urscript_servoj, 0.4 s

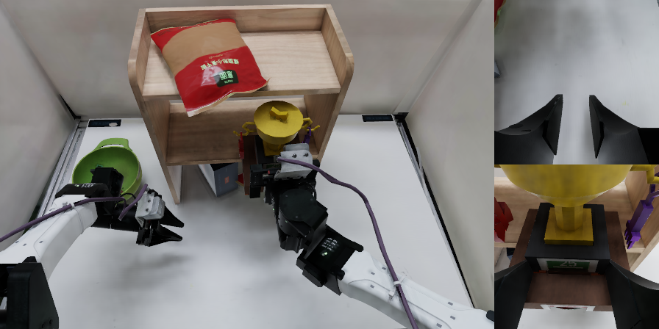R joints 47 82 57 20 41 3, 374 -64 276, 99 11 -6, 11 -99 0, 78. L joints 0 95 63 -56 70 88, 287 161 134, 2 -94 -34, -100 -3 1, 29. Camera 0 11 831, 56 -2 -83, -1 -100 2
servoj([0.8131, 1.4260, 0.9984, 0.3440, 0.7070, 0.0576]) # right
rq_move(31) # right
servoj([0.0044, 1.6594, 1.0949, -0.9810, 1.2238, 1.5292]) # left
rq_move(171) # left

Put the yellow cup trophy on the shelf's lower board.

servoj([0.7600, 1.5037, 1.0688, 0.3499, 0.6577, 0.0480]) # right
rq_move(147) # right
rq_move(169) # left
